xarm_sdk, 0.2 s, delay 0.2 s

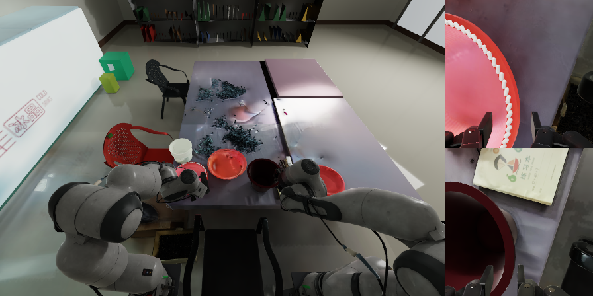R 455 -223 194, 31 11 -94, -90 -29 -33, 30. L 445 265 84, 29 11 -95, -90 -31 -31, 46. Camera -73 58 1096, 65 3 -76, 4 -100 0
right.set_servo_cartesian([455.0, -222.6, 193.6, -160.6, 0.4, -72.2])
right.set_gripper_position(284)
left.set_servo_cartesian([444.6, 265.4, 83.7, -162.0, 0.7, -70.5])
left.set_gripper_position(440)

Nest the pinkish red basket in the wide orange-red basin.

right.set_servo_cartesian([455.0, -222.7, 193.7, -160.5, 0.5, -72.3])
left.set_servo_cartesian([454.6, 263.8, 59.9, -162.0, -0.7, -71.5])
left.set_gripper_position(443)
